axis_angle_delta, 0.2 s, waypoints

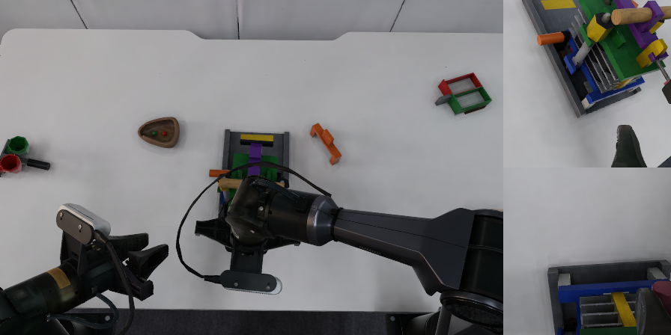R 148 9 152, 1 6 -100, 10 99 6, 14. L 128 154 234, 51 -62 -60, -46 -78 43, 40. Camera -1 1 858, 38 0 -92, -1 -100 0

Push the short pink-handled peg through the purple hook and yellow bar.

right position: 0.5 -0.1 0.0; rotation: -0.48 -0.76 0.44 0.6; gripper: 0.0
left position: 0.0 0.0 0.0; gripper: 4.0
